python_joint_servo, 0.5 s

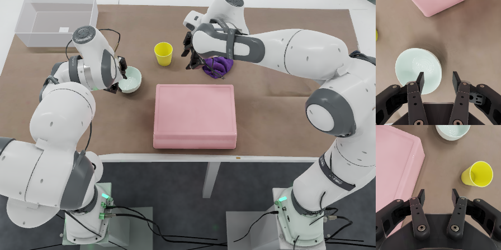R joints 24 8 13 -114 22 138 -86, 483 34 153, 4 40 -91, 94 31 17, 54. L joints 16 -32 -36 -154 -32 135 117, 406 284 110, 18 -11 -98, -92 33 -21, 52. Camera -276 30 1121, 45 0 -89, 1 -100 1
right.servo_j([0.418, 0.145, 0.233, -1.997, 0.385, 2.408, -1.504])
right.gripper.move(0.054)
left.servo_j([0.276, -0.556, -0.622, -2.687, -0.560, 2.358, 2.037])
left.gripper.move(0.052)

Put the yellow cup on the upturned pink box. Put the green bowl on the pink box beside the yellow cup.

right.servo_j([0.445, 0.238, 0.218, -1.868, 0.233, 2.339, -1.408])
left.servo_j([0.318, -0.526, -0.663, -2.696, -0.511, 2.411, 1.996])
